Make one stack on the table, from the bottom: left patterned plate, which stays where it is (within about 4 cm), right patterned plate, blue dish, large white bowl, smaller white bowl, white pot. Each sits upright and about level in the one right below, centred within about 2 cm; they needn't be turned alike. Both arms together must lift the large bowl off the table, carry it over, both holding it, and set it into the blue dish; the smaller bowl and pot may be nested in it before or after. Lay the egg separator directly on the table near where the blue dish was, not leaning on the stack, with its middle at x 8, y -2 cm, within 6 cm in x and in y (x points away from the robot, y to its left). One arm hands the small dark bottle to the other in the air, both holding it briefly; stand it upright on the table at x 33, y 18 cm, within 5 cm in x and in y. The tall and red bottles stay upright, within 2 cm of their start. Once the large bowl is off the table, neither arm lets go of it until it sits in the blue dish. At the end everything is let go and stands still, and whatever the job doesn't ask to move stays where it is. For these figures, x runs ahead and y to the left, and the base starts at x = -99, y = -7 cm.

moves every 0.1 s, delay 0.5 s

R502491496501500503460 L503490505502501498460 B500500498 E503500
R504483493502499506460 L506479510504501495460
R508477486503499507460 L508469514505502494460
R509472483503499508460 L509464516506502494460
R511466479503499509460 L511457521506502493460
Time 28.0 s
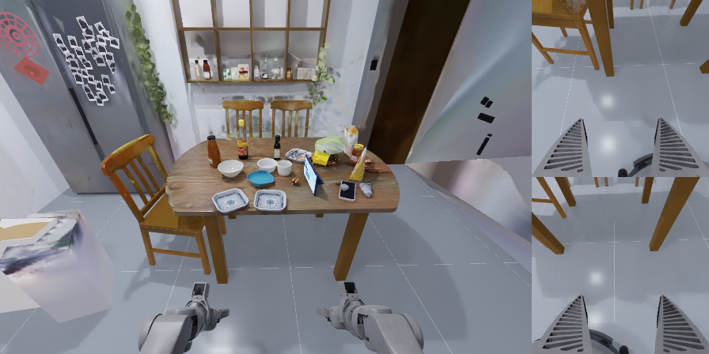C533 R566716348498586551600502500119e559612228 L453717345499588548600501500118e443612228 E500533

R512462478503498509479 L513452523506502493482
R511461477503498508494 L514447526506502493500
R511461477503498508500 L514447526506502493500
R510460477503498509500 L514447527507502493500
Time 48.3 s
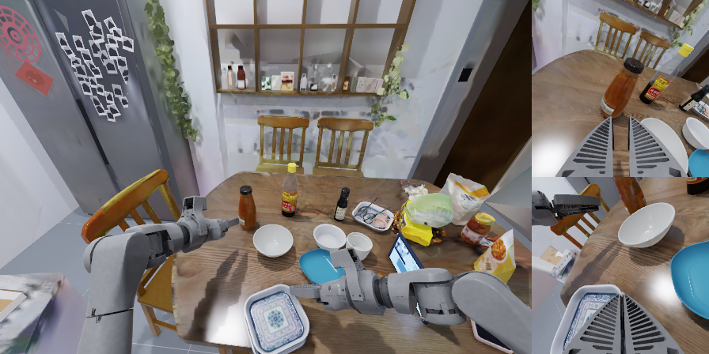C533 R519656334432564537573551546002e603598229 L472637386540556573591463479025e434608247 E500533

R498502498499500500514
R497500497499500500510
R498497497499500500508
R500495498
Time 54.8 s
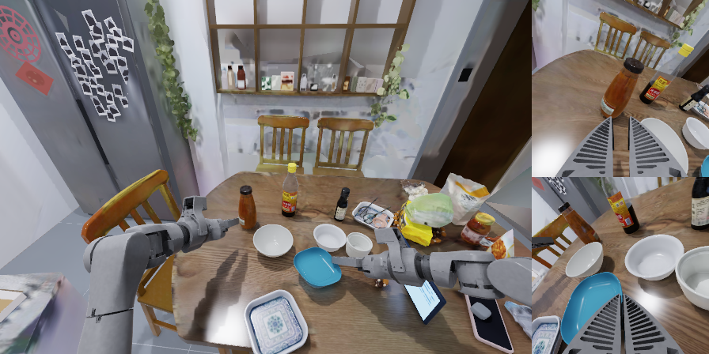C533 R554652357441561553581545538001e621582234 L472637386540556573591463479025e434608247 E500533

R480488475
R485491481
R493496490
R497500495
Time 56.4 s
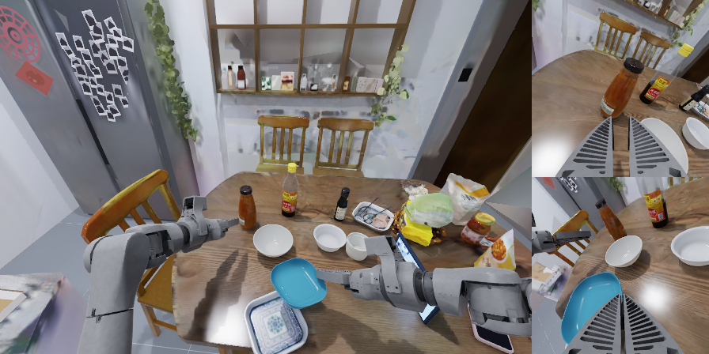C533 R535640336441562551580546538001e620578219 L472637386540556573591463479025e434608247 E500533

R492507493
R492507493500501499499
R492507493
R491507494
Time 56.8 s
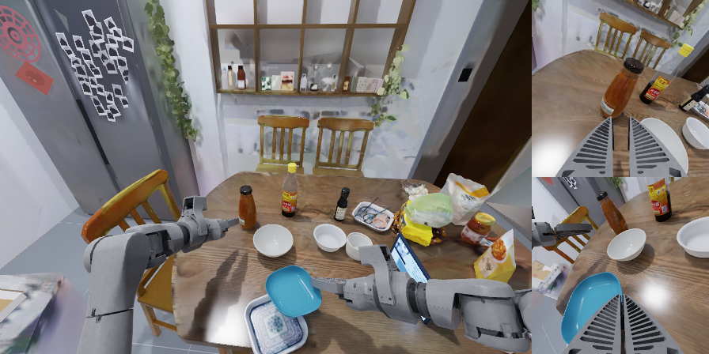C533 R532642333441563551581545537001e619579217 L472637386540556573591463479025e434608247 E500533

R491507494
R492506494500501500499
R492506493
R492507493500501499499
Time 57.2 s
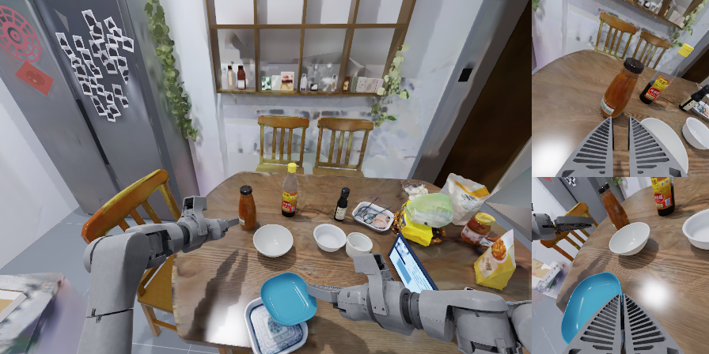C533 R528646329442563551582545537001e618580215 L472637386540556573591463479025e434608247 E500533

R492507494
R493507496
R494507498501501500499
R496508499
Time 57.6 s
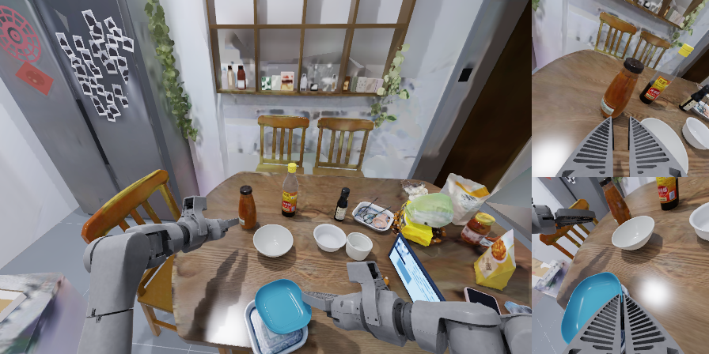C533 R525649326443564551582545536001e616582213 L472637386540556573591463479026e434608247 E500533

R498510501
R500511502
R499510502
R500509503
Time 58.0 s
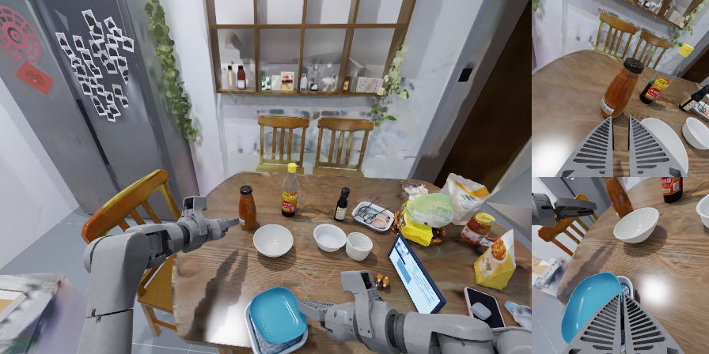C533 R522652323443565551582544535001e614583211 L472637386540556573591463479026e434608247 E500533

R500508503
R500505503
R500503503
R499501503501500500514
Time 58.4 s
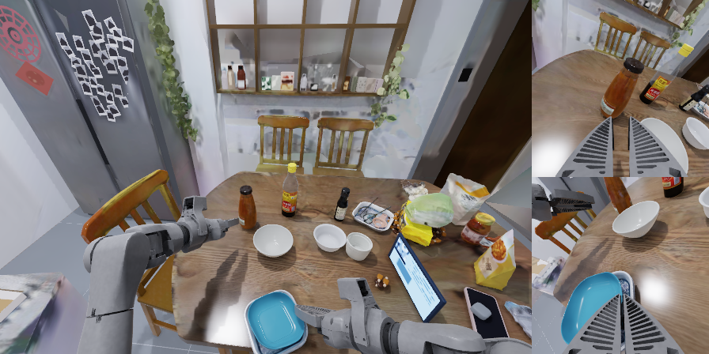C533 R521657322444565552583544535001e613584210 L472637386540556573591463479026e434608247 E500533

R498499502501500500511
R500496502501501500508
R503494503
R504490504
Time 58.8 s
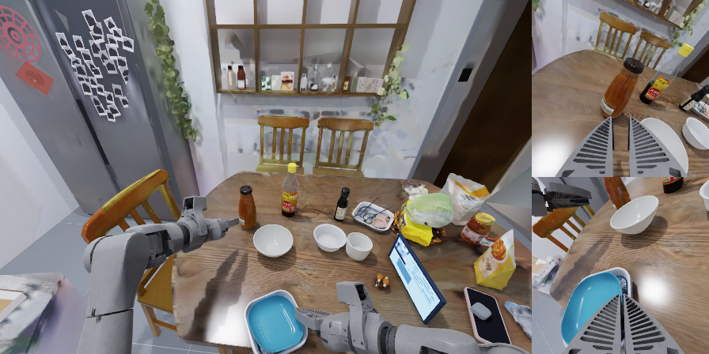C533 R521660322444565552583544535001e612584210 L472637386540556573591463479026e434608247 E500533

R505489503
R506488503
R506488503
R506485509500501499515
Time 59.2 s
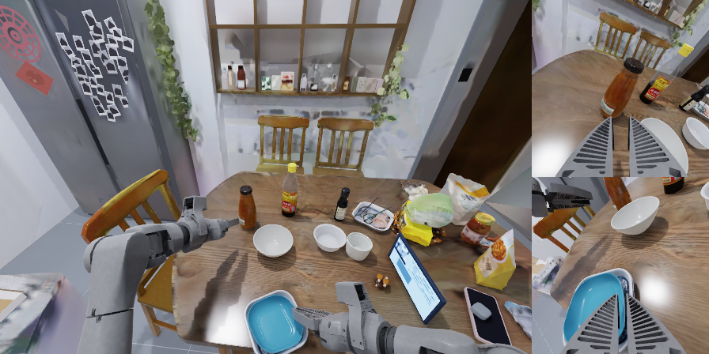C533 R521658323444564553583544535011e612584210 L472637386540556573591463479026e434608247 E500533

R505483515500502500515
R503485517501502500508
R502488516501503500500
R501493510
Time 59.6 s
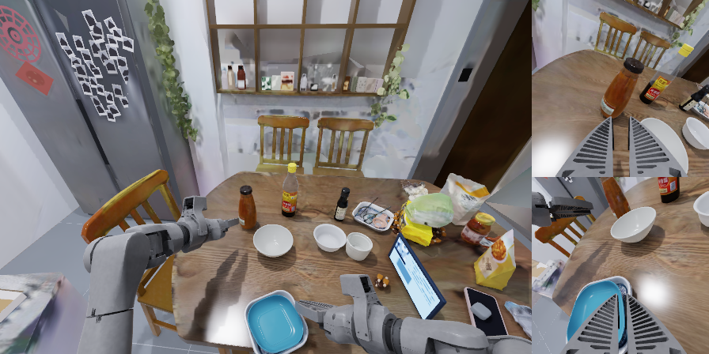C533 R523653325444564553583544534011e614583211 L472637386540556573591463479026e434608247 E500533

R500497504
hold
hold
R505501510501502499500e497505503
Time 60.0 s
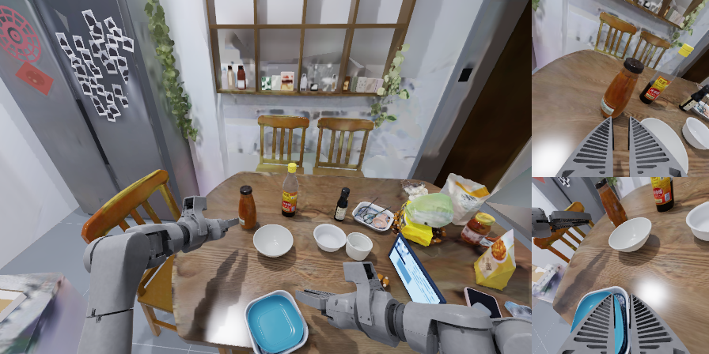C533 R525648330446564555584544531025e614584213 L472637386540556573591463479026e434608247 E500533

R516504535503508499500e486517509
R527506564504514499500e472532519
R529504586505519501500e459543532
R519498594505519502500e450544545
R502491592504517504500e445539555
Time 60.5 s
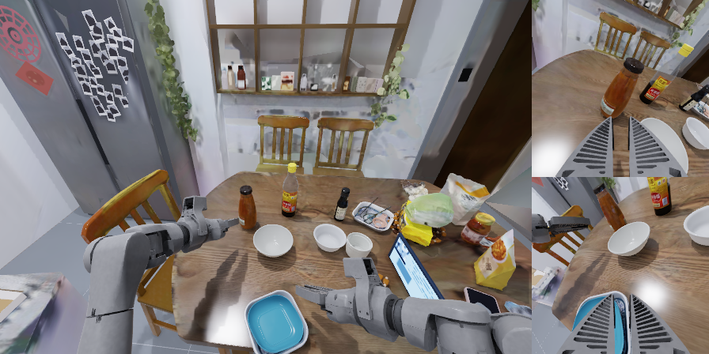C533 R525647332447563556585544530025e612587216 L472637386540556573591463479026e434608247 E500533

R486484583504512504500e447528558
R478481565503507504500e455517551
R481483542502504503500e471508534
R490490519e487503516
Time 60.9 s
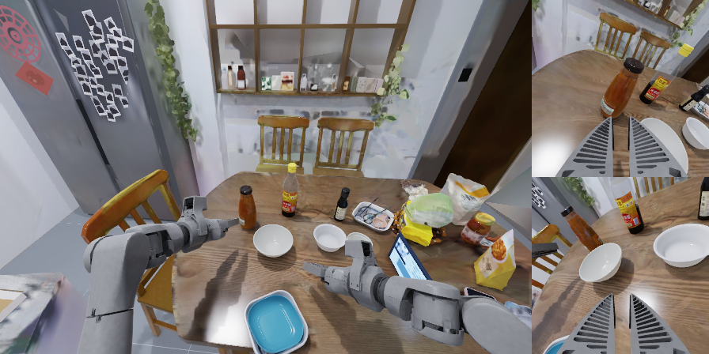C533 R536651360462561569590543512025e599598226 L472637386540556573591463479026e434608247 E500533

R498497506
R501500502
R501501502
R501500502
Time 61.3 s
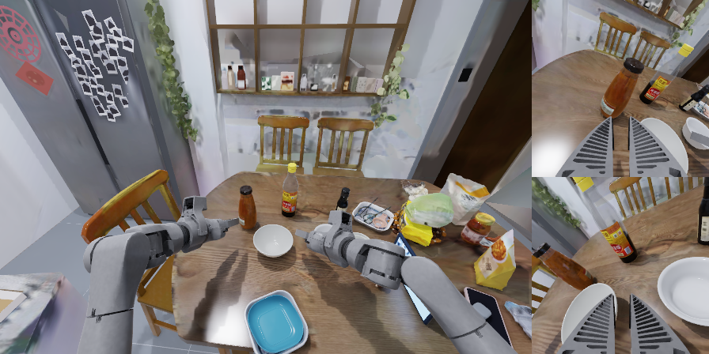C533 R529646385467557575588547502025e584607242 L472637386540556573591463479026e434608247 E500533

R501500501
hold
hold
L501499501e499500499
L506496504502500501500e495499500
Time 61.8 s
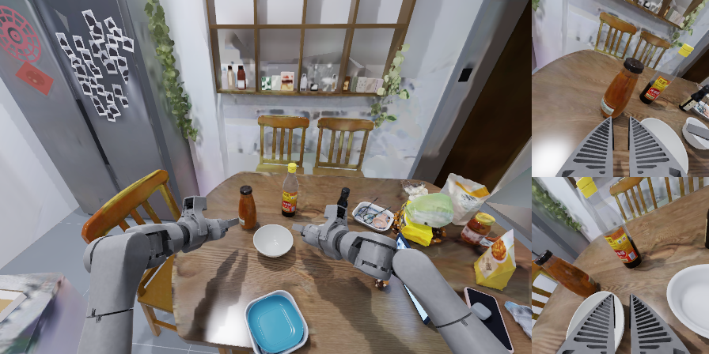C533 R529645386468557576588547502025e581608245 L472637386540556573591463479026e434608247 E500533

L513493509504501501500e491498500
L517492511505501500500e486497500
L519494510504499499500e483495500
L519498507503497498500e481494500
L516504503500496497500e480493500
L510512499497494497500e480493501
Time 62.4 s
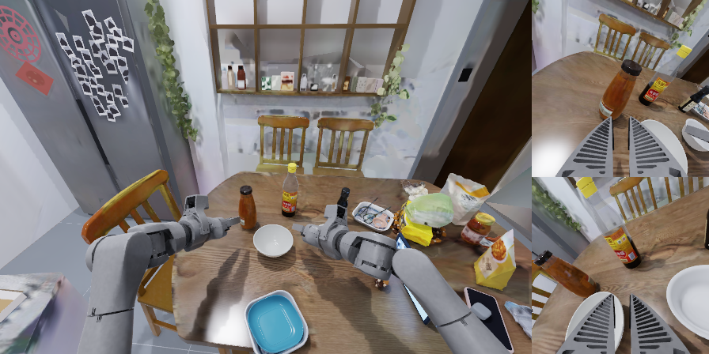C533 R529645386468557576588547502025e581608245 L475635388540554574591464477026e432608248 E500533

L505519495494493496500e481492501
L501525490492493496500e482493500
L497527488492493497500e485493500
L496525489493494498500e489495499
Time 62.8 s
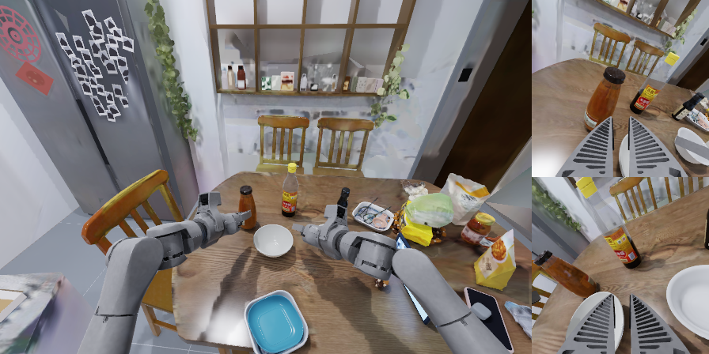C533 R529645387468557576588547502025e581608245 L485633390540549577590462478026e426606248 E500533

L495518492495496499500e493497500
L497508496497498500500e497498500
L499503498
hold
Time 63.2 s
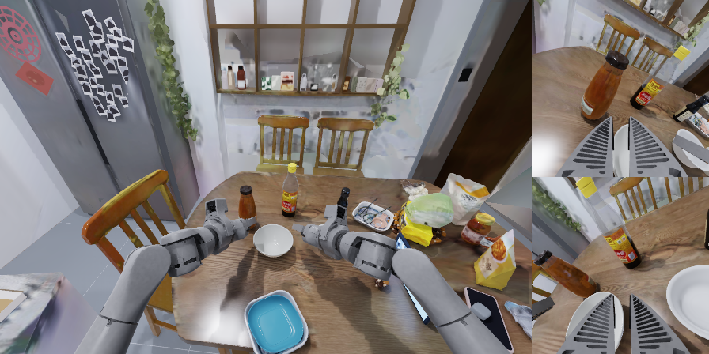C533 R529645387468557576588547502025e581608245 L488641387536555576589455490026e420603249 E500533

hold
hold
R499502500 L502502500
R498504501 L503503500
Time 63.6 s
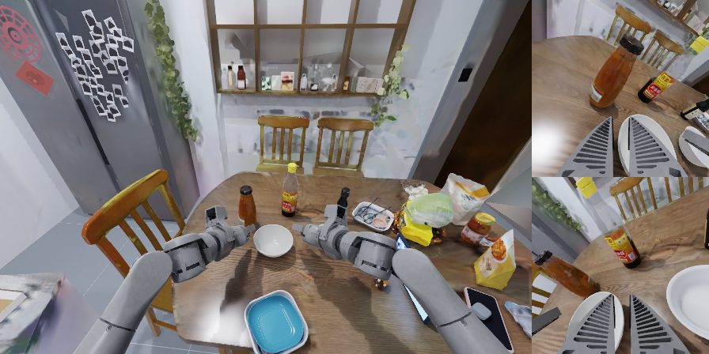C533 R529645387468557576588547502025e581608245 L486645385533558574589454496026e417602249 E500533

R497506501 L503505501
R496505501 L503505502
R495506501 L504507502
R495508501 L504507502
R494509501 L504508502
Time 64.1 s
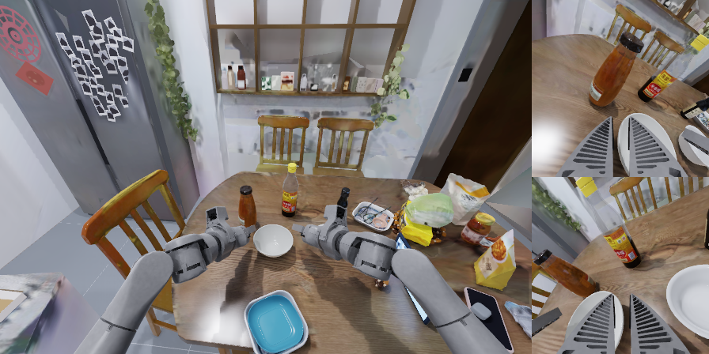C533 R529646386468557576588547502025e581608245 L487646385534558574589454496026e417602249 E500533

R494509501 L505509502
R494509500 L505510501
R494509500 L505510501
R493510500 L505510501
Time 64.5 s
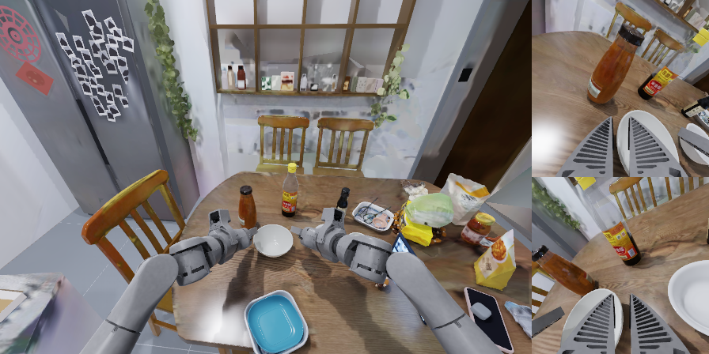C533 R527649387468557576589547502025e580608244 L489649385534558574589454496026e418603249 E500533

R493511500 L505510501
R495509500 L504509501
R496507501 L504508501
R496505501 L503505501
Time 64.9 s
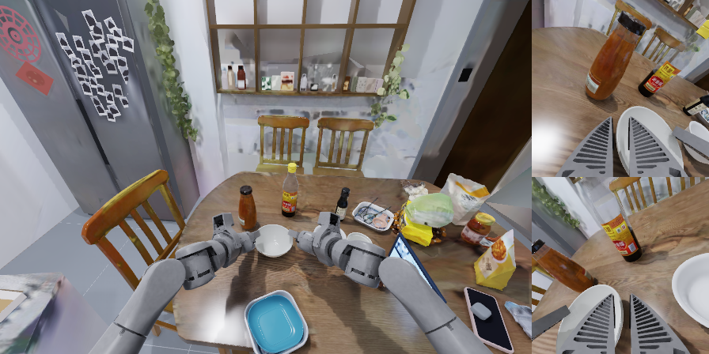C533 R525653387468557576589546502025e579609244 L491653385534558574589454496026e419603249 E500533

R497503501 L502503501
R498501501501500500475 L501501501501500500474
R499499501501500500475 L500500501501500500474
R500499500500500501492 L499500501500500500491
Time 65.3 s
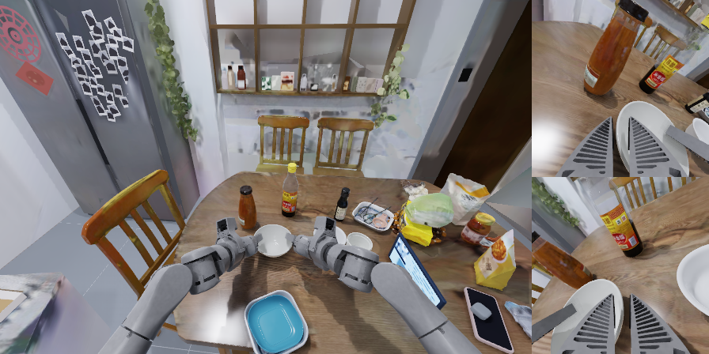C533 R523658386468557576588547502025e578609243 L493657385534558574589454496026e421604249 E500533

R501500500500500500492 L501499500500500499492
R501500500500500500492 L501499500500500499492
R501498499 L502497498
R501496497 L502495496
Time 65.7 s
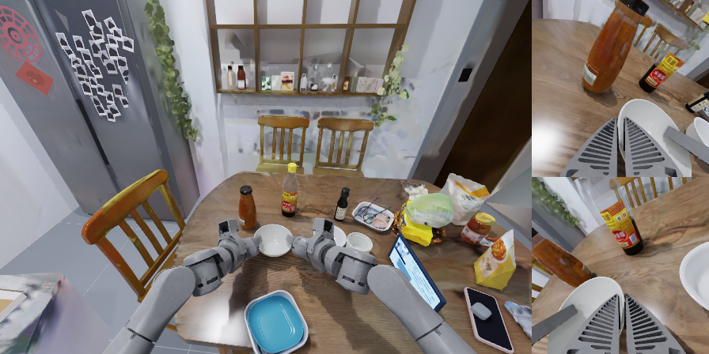C533 R522658386468557576588547503008e577609243 L493658385533558574589454496009e421604249 E500533

R501493493 L502492492
R501492489 L502491488
R501489484 L502488483
R501486480 L502485479
R501483475 L502482474
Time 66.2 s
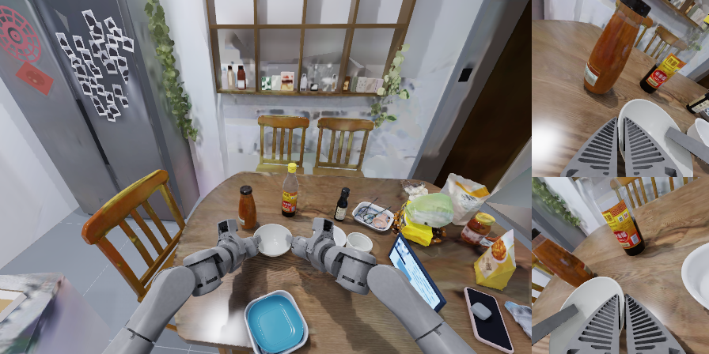C533 R522657386468556576589546503008e577609243 L493657385533558574589454496009e421604248 E500533

R501482472 L502481471
R501482471 L502480469
R501482470 L502480469
R502483472 L503482471
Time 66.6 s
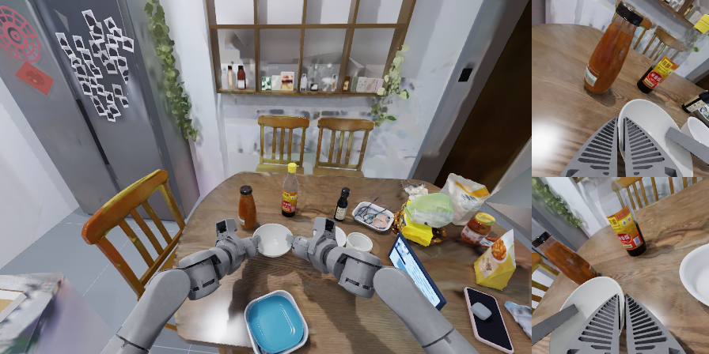C533 R521652381468556576588547503008e579609238 L493652380533558575589454496009e420604244 E500533

R502485474 L503484473
R501489480 L502488479
R501493485 L502491484
R501497492 L502495490
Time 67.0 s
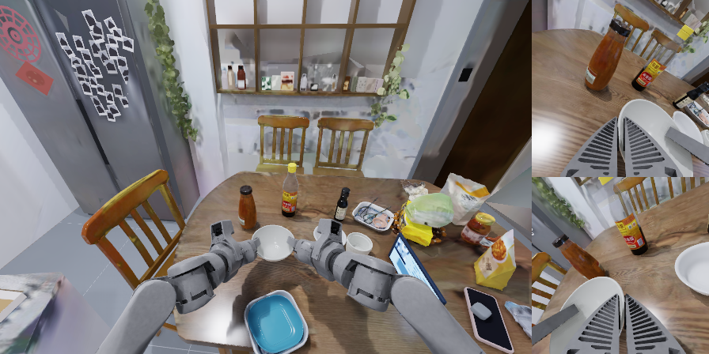C533 R521644370468556576588547503008e581608231 L492644369533558575589454496009e418603236 E500533

R501500496 L502498495
R501501499 L502500497
R502501499 L502500498
L502499498
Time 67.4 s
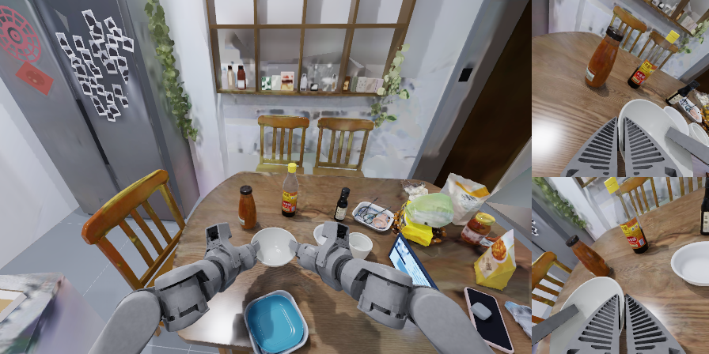C533 R521638362468556576588547503008e582607225 L493639361533558575589454497009e417603230 E500533

L502499498
L502499499
L502499499
R501501494 L502500493
R501502488 L502501487
R501503486 L502502485
R501503486 L502501485
R502503485 L502501484
R502503485 L502501484
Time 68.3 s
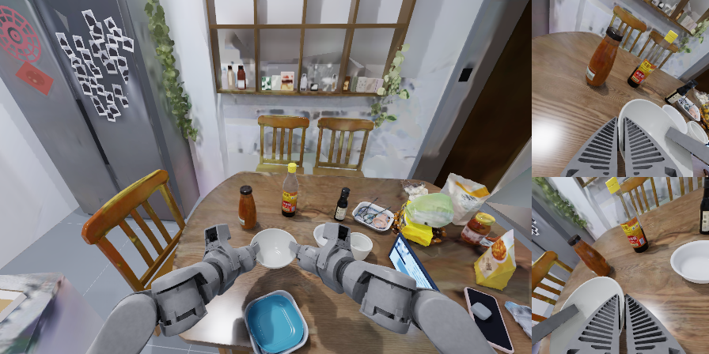C533 R521638361468557576588547503008e582606223 L492639360533558574589454497009e417602227 E500533

R502503486 L502501485
R502502486 L502501485
R502502486 L502501484
R501503486 L502501484
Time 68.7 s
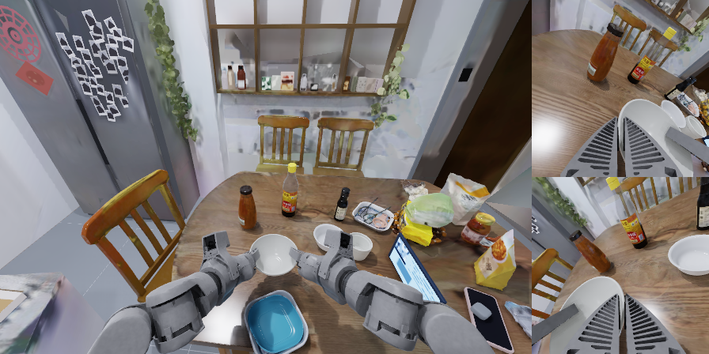C533 R521639355468557576588547503008e583605217 L492640354533558574589454496009e416600222 E500533

R501503486 L502502484
R502503486 L502502484
R502503485 L502502484
R502502485 L502501484
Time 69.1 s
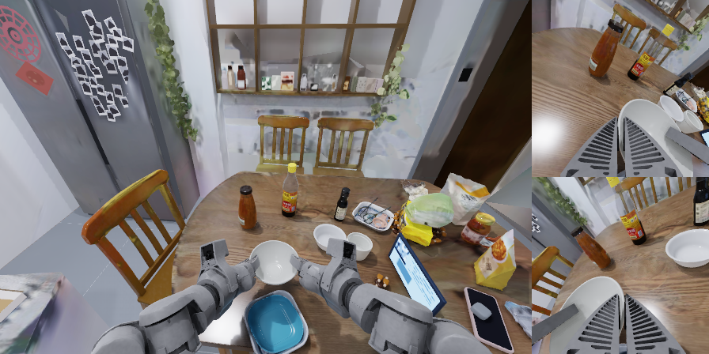C533 R521640349468557576588547503008e585602211 L492640348533558574589454496009e415598217 E500533

R501502486 L502501484
R501502486 L502501485
R502503486 L502502484
R501503485 L502502484
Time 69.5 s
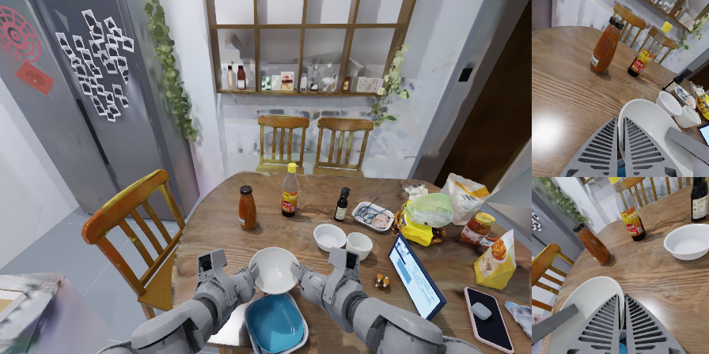C533 R521641343467557576588547503008e586599205 L492641342533558574589454496009e413595211 E500533

R501502485 L502502484
R501502486 L502501484
R501502486 L502501484
R501502485 L502501484
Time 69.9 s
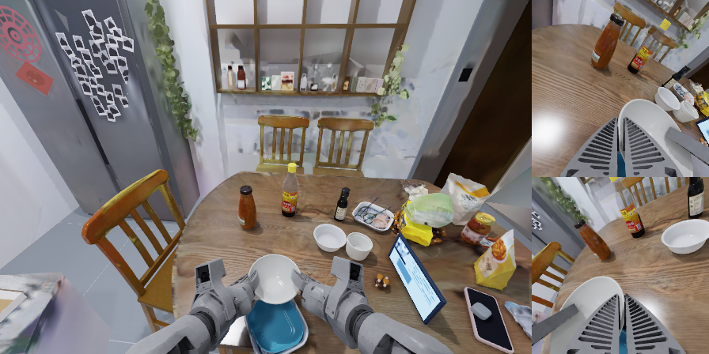C533 R521642338467557576588547503008e587596199 L492642337533558574589454496009e412592206 E500533

R501502485 L502501484
R501502486 L502502484
R501503486 L502502484
R501503486 L502502485
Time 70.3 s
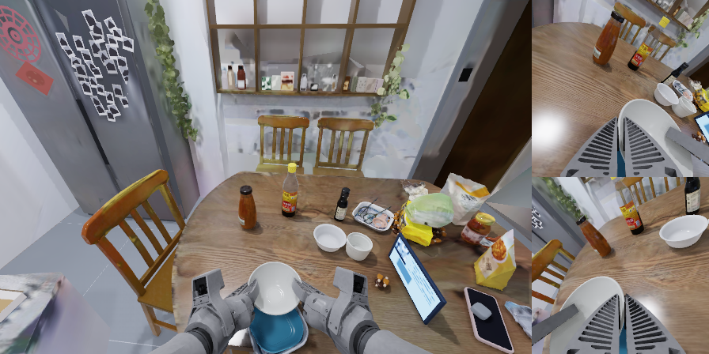C533 R521643332467557576588547503008e588592193 L492643331533558574589454496009e411588201 E500533

R501504488 L502503487
R501504490 L502503488
R501507493 L502506491
R502509495 L502508493
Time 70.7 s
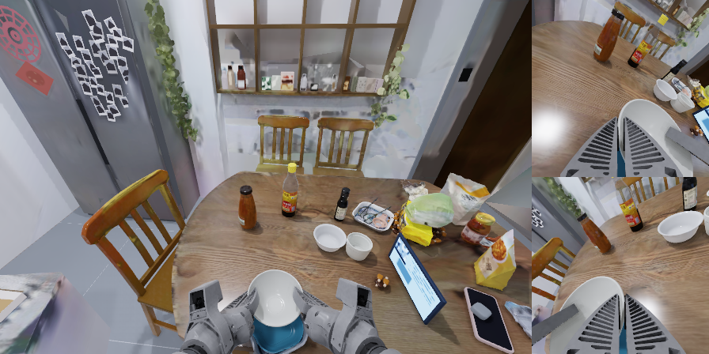C533 R521644326468557576588547503008e589587188 L492644325533558574589454496009e410585197 E500533

R502509497 L502509495
R502510498 L502509496
R502511499 L502510498
R502511500 L502510499
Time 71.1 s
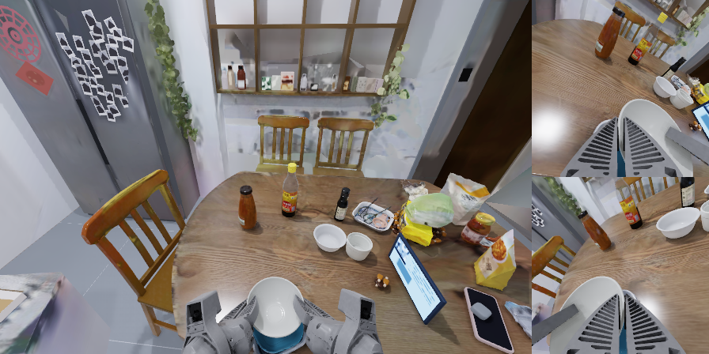C533 R521646322467557576588547503008e590584185 L492646321533558574589454497009e409582194 E500533

R502510501 L502509500
R501509502 L502508501
R501507503 L502506501
R501505503 L502505501
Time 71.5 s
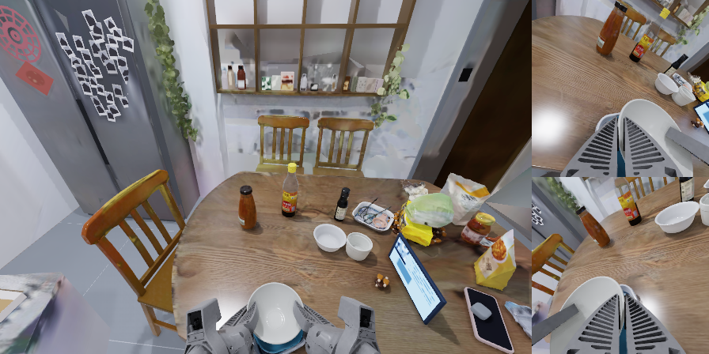C533 R521650321467557575588547503008e590583184 L492650320533558574589454497009e409581193 E500533

R502504503 L502503501
R502504502 L502503501
R501504501 L502503500
R501503500 L502502499
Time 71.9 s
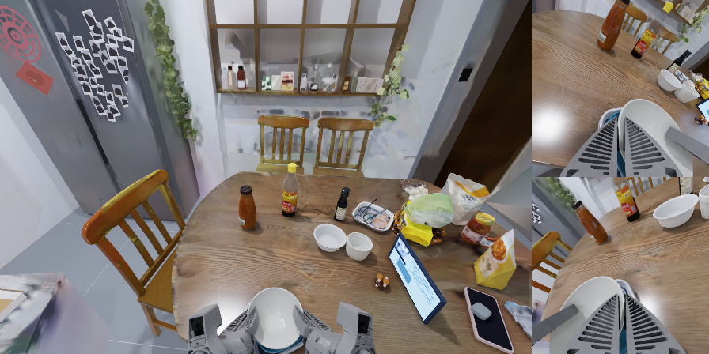C533 R521654320467557575588547503008e589583184 L492654319533559574589454497009e410582194 E500533

R502503500500501500516 L502502498500501500516
R502503500499501500517 L502502498500501500516
R501503499499500500514 L501502498500500500514
L500502499
